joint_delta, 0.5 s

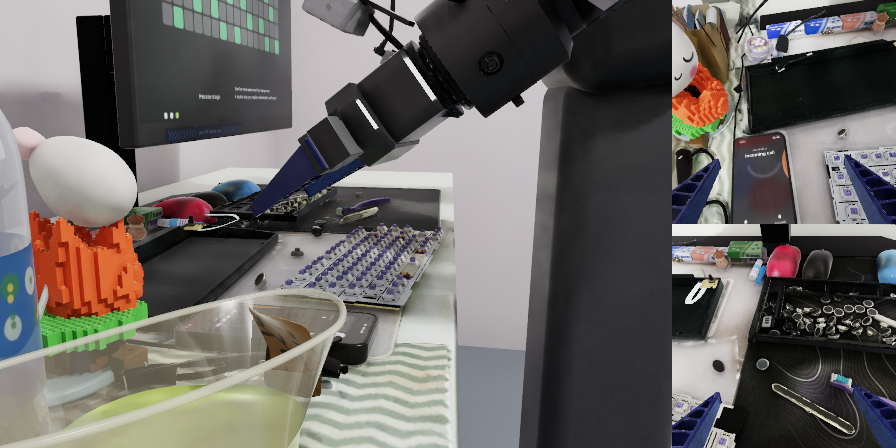R joints 47 -22 14 -141 -8 30 -87, 240 -215 105, 80 14 -59, 15 -99 -3, 103. L joints 49 19 -11 -141 10 27 92, 246 224 113, 81 -12 -57, -15 -99 -1, 103. Camera 124 675 184, 18 -96 -20, -98 -18 0

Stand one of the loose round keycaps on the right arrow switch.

R350453501505458701495469
